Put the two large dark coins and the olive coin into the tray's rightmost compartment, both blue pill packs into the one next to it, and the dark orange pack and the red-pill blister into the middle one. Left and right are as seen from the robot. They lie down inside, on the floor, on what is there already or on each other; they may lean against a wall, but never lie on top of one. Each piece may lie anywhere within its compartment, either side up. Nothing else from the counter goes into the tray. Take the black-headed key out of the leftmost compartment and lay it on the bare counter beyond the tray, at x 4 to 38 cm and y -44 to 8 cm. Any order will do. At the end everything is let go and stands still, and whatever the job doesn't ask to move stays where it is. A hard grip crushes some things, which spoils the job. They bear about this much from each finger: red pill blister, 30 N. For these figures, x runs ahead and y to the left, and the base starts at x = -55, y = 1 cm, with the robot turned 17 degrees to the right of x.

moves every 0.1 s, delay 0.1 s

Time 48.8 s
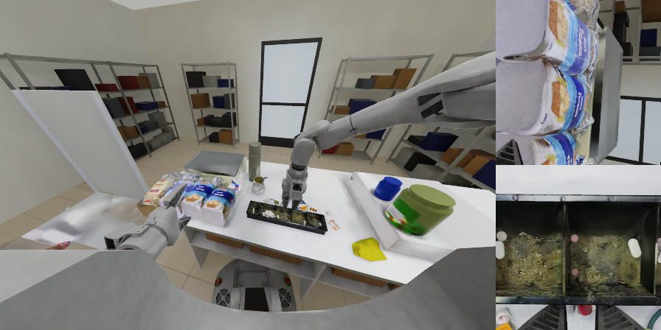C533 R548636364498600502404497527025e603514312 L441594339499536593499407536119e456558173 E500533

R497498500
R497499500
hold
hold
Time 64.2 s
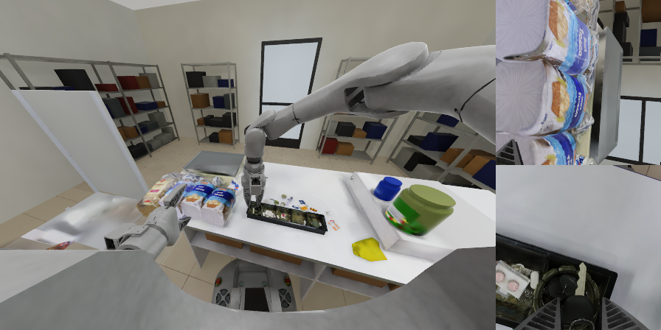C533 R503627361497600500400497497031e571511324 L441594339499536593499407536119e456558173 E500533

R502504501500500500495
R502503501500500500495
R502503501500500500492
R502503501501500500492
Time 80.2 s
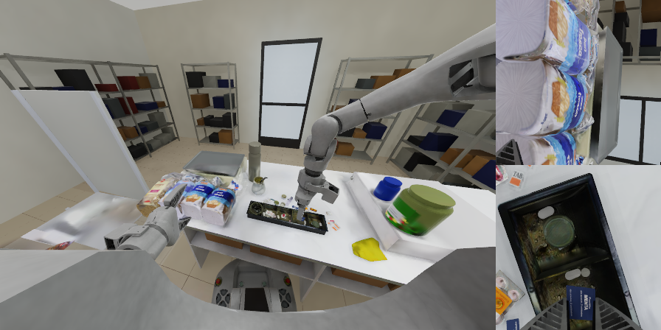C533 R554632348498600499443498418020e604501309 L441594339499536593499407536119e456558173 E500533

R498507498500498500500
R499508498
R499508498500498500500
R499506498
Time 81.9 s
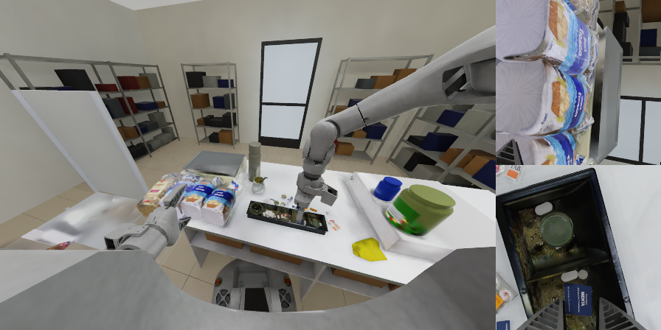C533 R554635348498600499447498416027e603502310 L441594339499536593499407536119e456558173 E500533

R509478507500501500495
R517476512500501500495
R527483521
R531491524
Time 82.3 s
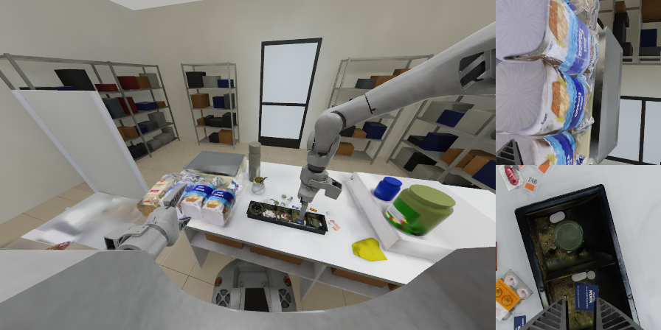C533 R558628350498600498447497415022e605499308 L441594339499536593499407536119e456558173 E500533

R530495522
R527497522e510505493
R525499521e508506495
R522502516
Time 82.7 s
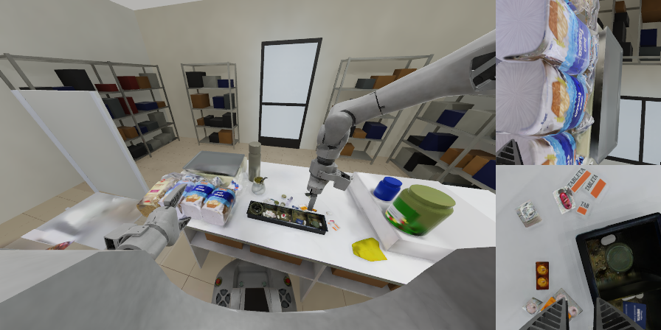C533 R569626358499600498447498415022e608499305 L441594339499536593499407536119e456558173 E500533

R515502511
R510505509
R509508507
R509508506
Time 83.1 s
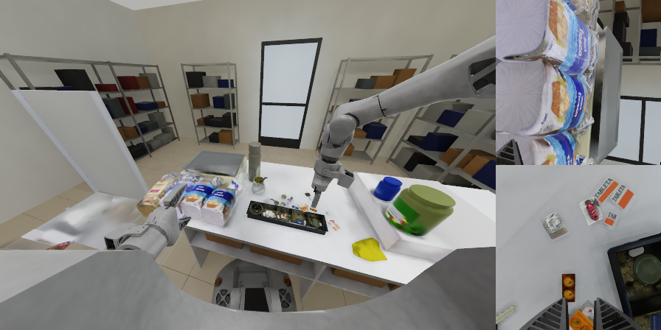C533 R575627362498600499447498415022e609500305 L441594339499536593499407536119e456558173 E500533

R507506505
R505504504
R503505502
R501505502
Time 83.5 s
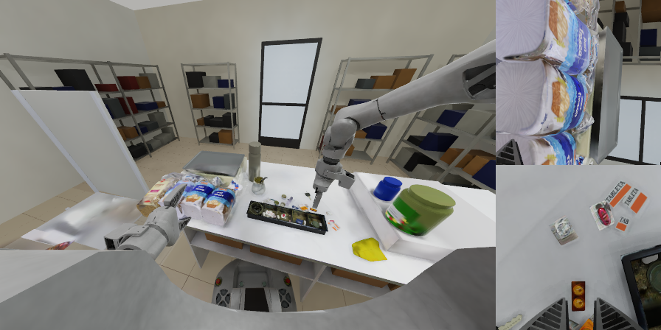C533 R577630364498600498446498416022e609502305 L441594339499536593499407536119e456558173 E500533

R501506502
R501505502
R501505502
R501504502
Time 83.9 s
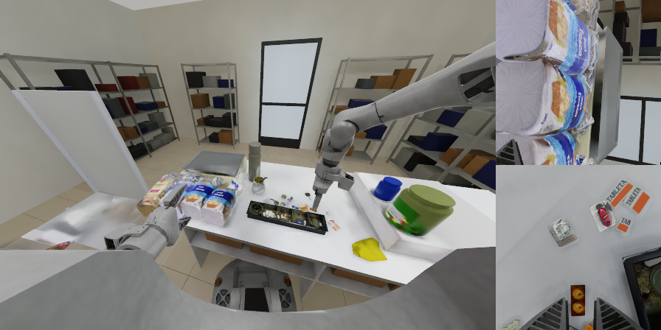C533 R578633364498600498446497416022e609503306 L441594339499536593499407536119e456558173 E500533

R501502503
R501500503
R500499502
R500499502
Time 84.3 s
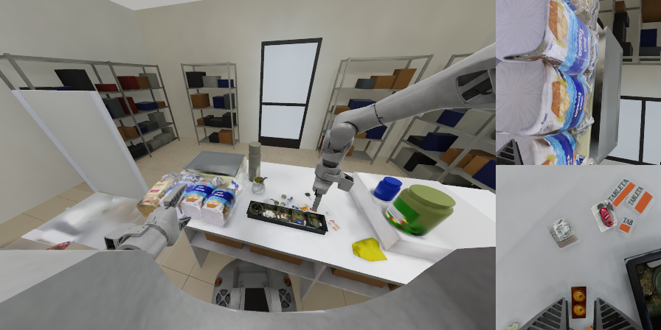C533 R578633364498600498446497416022e609504306 L441594339499536593499407536119e456558173 E500533

R500499502
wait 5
R500502501
R500504502
R500506501
R499506500
R499506500
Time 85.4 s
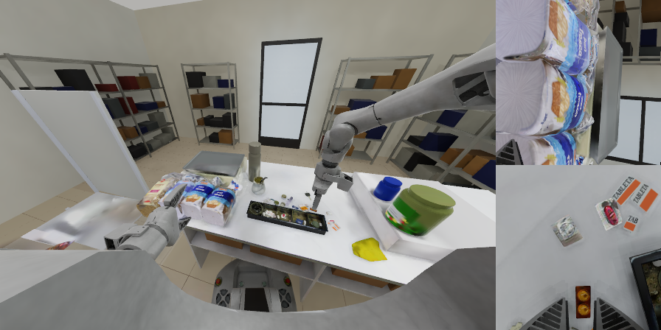C533 R578634365498600499446498416022e609505306 L441594339499536593499407536119e456558173 E500533

R499507500
R499506499
R499505499
R499505499
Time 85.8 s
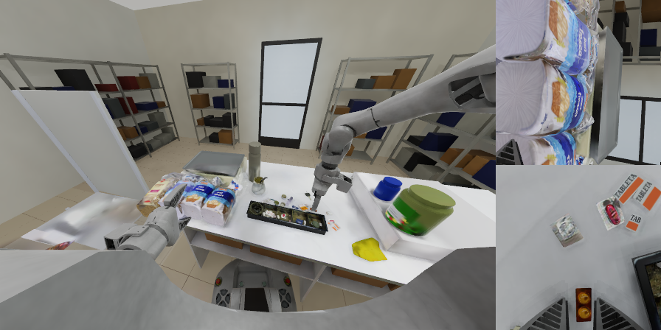C533 R578636365498600499446498416022e608506307 L441594339499536593499407536119e456558173 E500533

R499504499
R499503499
R499503500
R499503500
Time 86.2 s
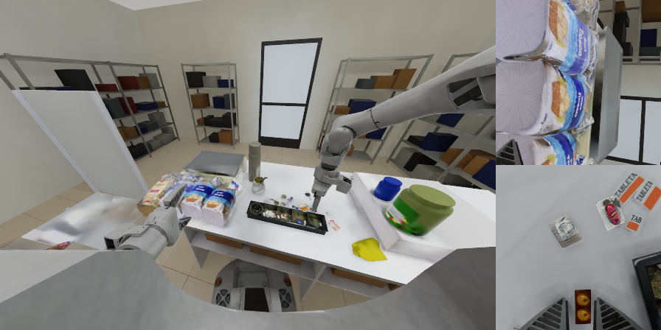C533 R578637365498600499446498416022e608506307 L441594339499536593499407536119e456558173 E500533

R499503500
R499503500
R499503499
R499503499
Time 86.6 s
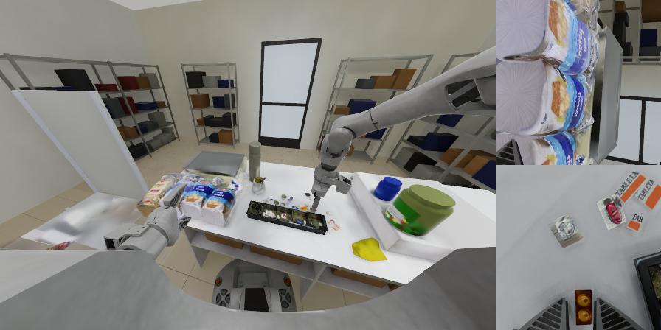C533 R578638365498600499446498416022e608507307 L441594339499536593499407536119e456558173 E500533

R498503499
R498503499
R499503499
R500500500
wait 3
R500502500
R500503500
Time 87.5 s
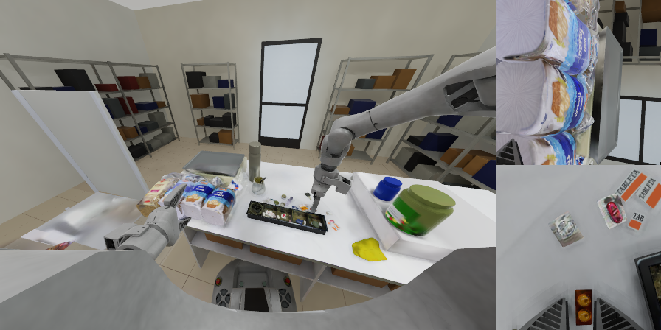C533 R578638365498600499446498416022e608507307 L441594339499536593499407536119e456558173 E500533

R500504499500500500495
R500504498500500500495
R500504498500500500494
R501502498500500500494
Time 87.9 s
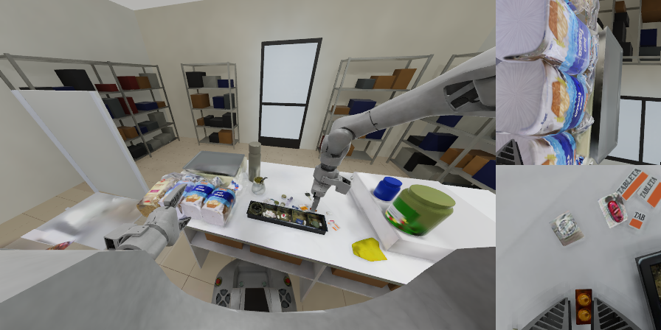C533 R578638365498600499446498416017e608507307 L441594339499536593499407536119e456558173 E500533

R501502498500500500495
R501501498500500499495
R501497498500500499495
R501494498500500500495
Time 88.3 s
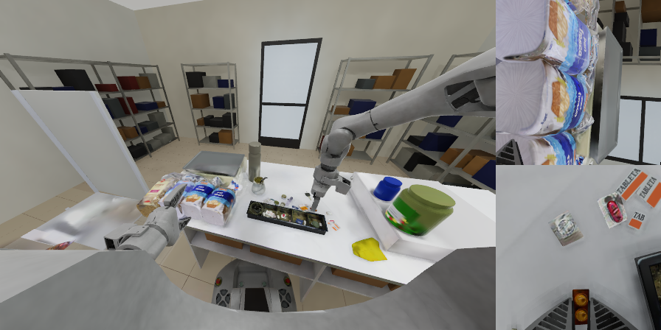C533 R578638365498600499446498416011e608507307 L441594339499536593499407536119e456558174 E500533

R500477499
R501462498499501500507
R502471501
R502489501
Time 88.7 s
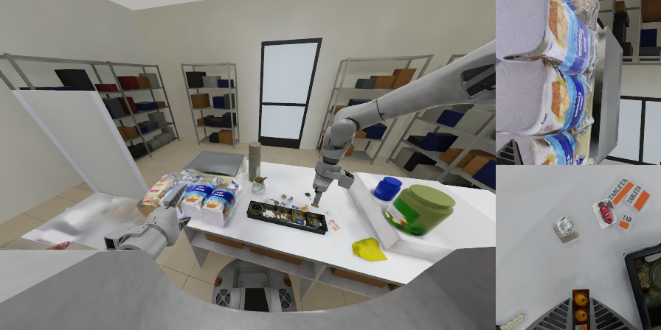C533 R577630365498600499446498416011e609502305 L441594339499536593499407536119e456558173 E500533

R502499497
R502501497
R501501497
R501501498
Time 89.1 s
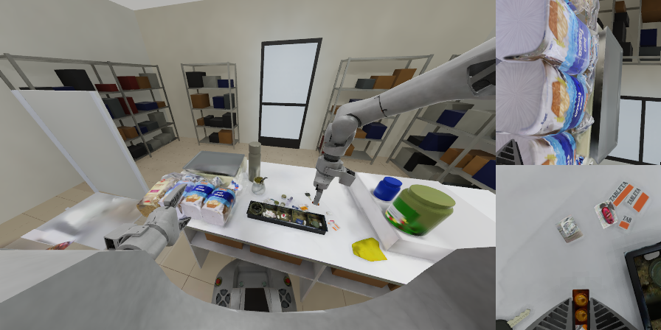C533 R578627365498600499446498416011e609501305 L441594339499536593499407536119e456558173 E500533

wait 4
R493498497
R487496495
R476495494
R469496492
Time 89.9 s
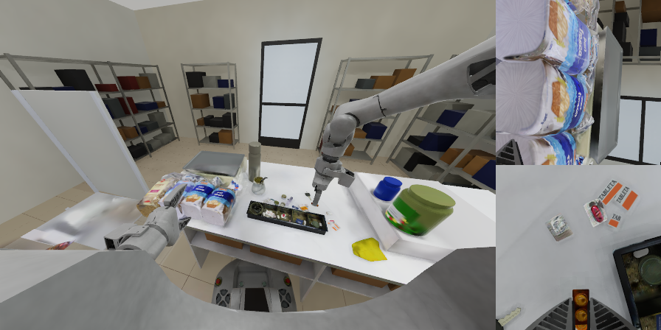C533 R574627363498600499445498416011e608500305 L441594339499536593499407536119e456558173 E500533

R466499489
R466501487
R469502488
R468502488
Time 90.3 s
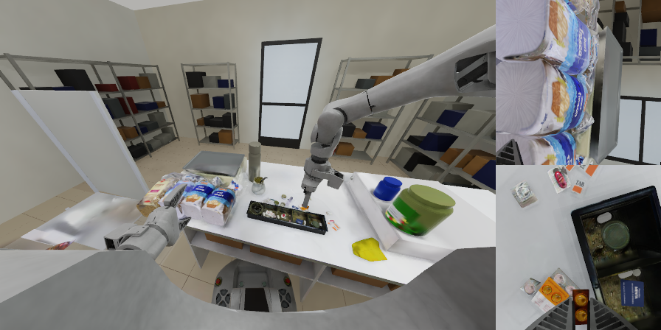C533 R561626359498600499445498416011e604500309 L441594339499536593499407536119e456558173 E500533

R466502487
R468501487
R470503488
R471505490
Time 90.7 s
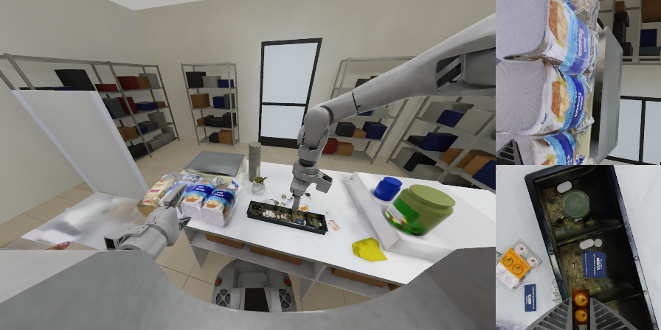C533 R550626355498600499445498416011e600500312 L441594339499536593499407536119e456558173 E500533

R474506491500498500500
R481504495
R486507496
R489510498
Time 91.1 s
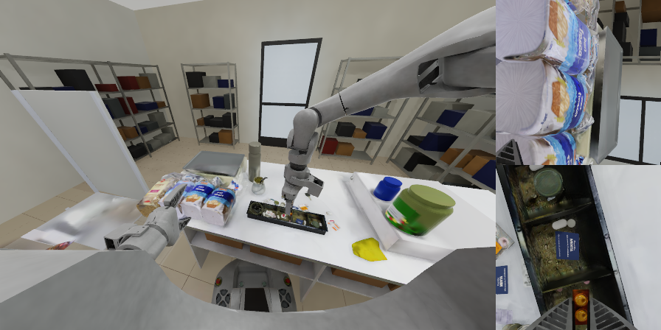C533 R541628351499600499446498416011e595501315 L441594339499536593499407536119e456558173 E500533

R490511498
R491509499
R492506500
R494505501
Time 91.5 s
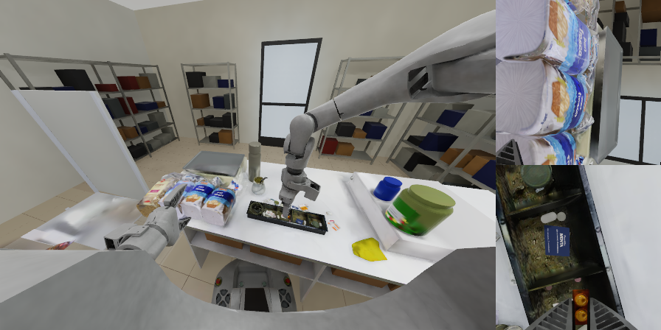C533 R539631350499600499447498415011e593503317 L441594339499536593499407536119e456558173 E500533

R495505502
R496506502
R497506502
R498506502
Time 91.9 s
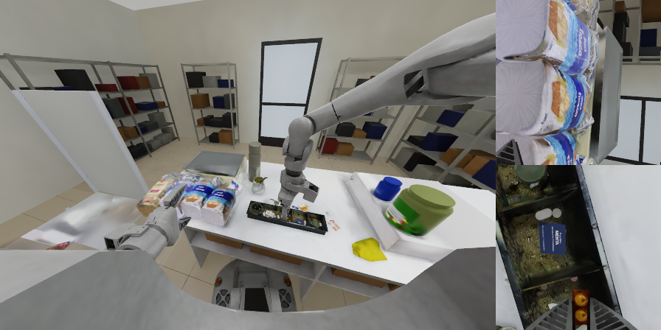C533 R538633350498600498447498416011e592504317 L441594339499536593499407536119e456558173 E500533

R498505503
R498503503500500501514
R499501503500500501508
R499501503
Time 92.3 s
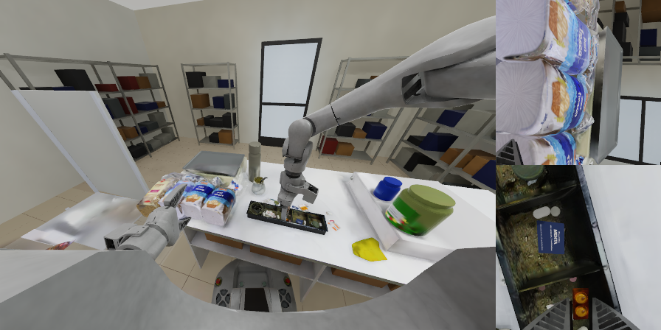C533 R538634350498600498447497415017e592505317 L441594339499536593499407536119e456558173 E500533

R499501503
R499501502
R499501502
hold
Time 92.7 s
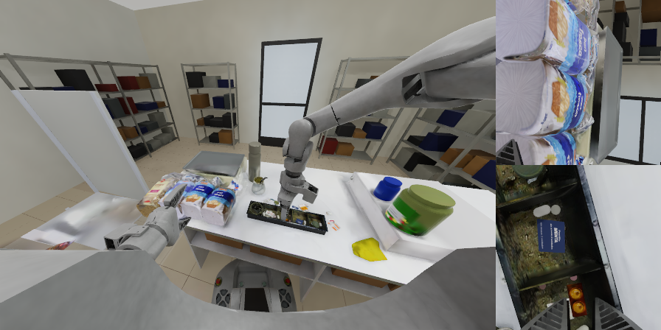C533 R538634350498600498447497416020e592505317 L441594339499536593499407536119e456558173 E500533

hold
hold
hold
R500491500
R500482501
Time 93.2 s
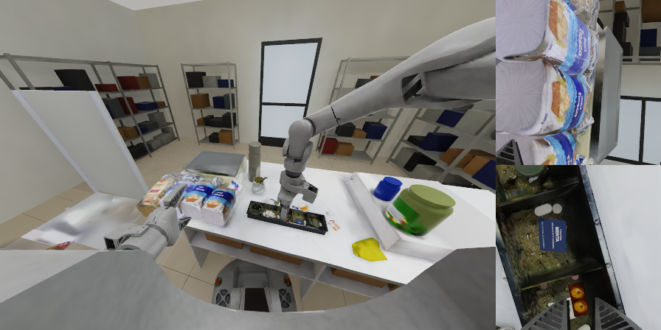C533 R538635351497600498447497416020e592505317 L441594339499536593499407536119e456558173 E500533

R510478510
R519479519500501500500
R518485519
R520493519
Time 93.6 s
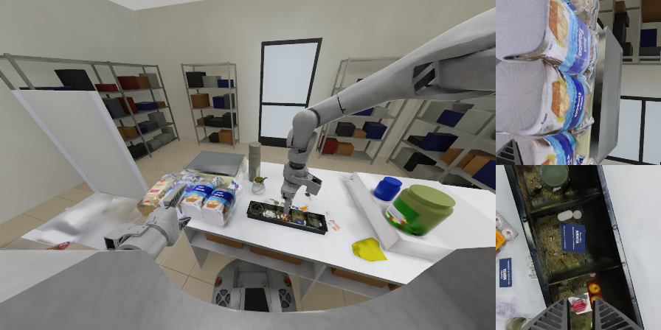C533 R542628355497600498447497416019e594502316 L441594339499536593499407536119e456558173 E500533

R524498523500502499500
R525499523
R518500515
R513505511
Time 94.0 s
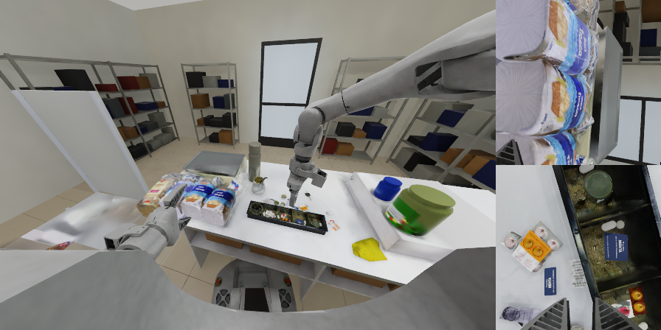C533 R550626363498600499445498416019e595502315 L441594339499536593499407536119e456558173 E500533

R510508511
R509509509
R507507507500501500500
R505505505
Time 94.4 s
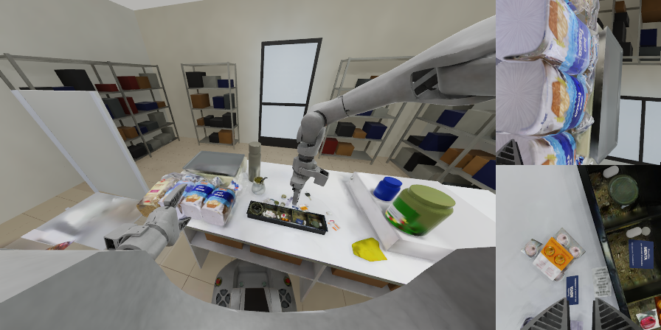C533 R554629367498600499445498417019e596504315 L441594339499536593499407536119e456558173 E500533

R503505503
R501506501
R500506500
R500506500
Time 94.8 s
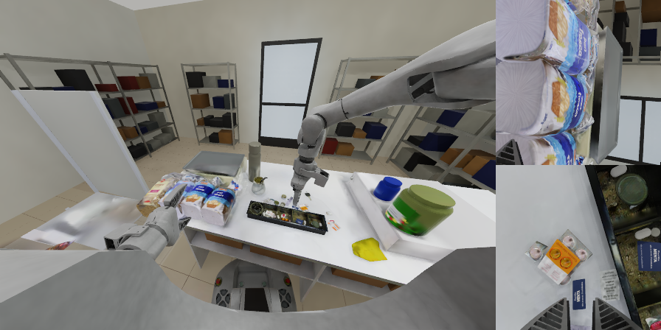C533 R555631368498600499444498417019e596505316 L441594339499536593499407536119e456558173 E500533

R501506501
R501506501
R500504501
hold
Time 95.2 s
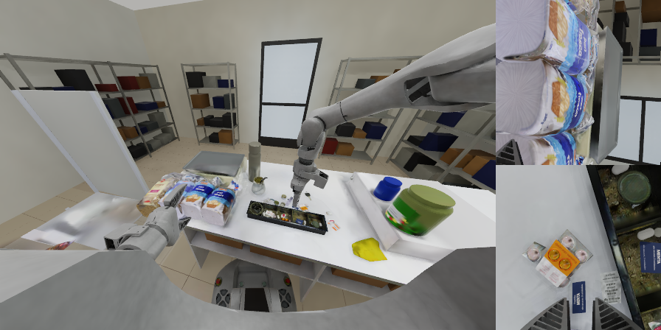C533 R555633368498600498444498417019e596506316 L441594339499536593499407536119e456558173 E500533

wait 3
R500502501
R500504501
R500506501
R501506501
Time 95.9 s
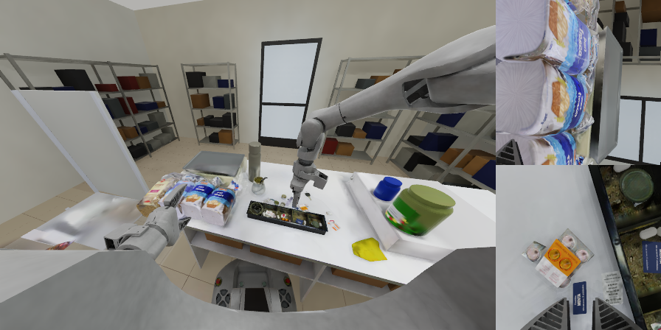C533 R555634369498600499444498417019e595507316 L441594339499536593499407536119e456558173 E500533

R501505501
R500505500
R500505500
R500504500
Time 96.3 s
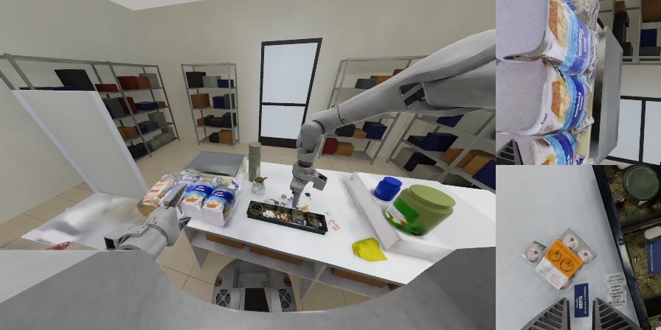C533 R555636369498600499444498417019e595508316 L441594339499536593499407536119e456558173 E500533

R500504500
R500503500
R501502500
R501502500
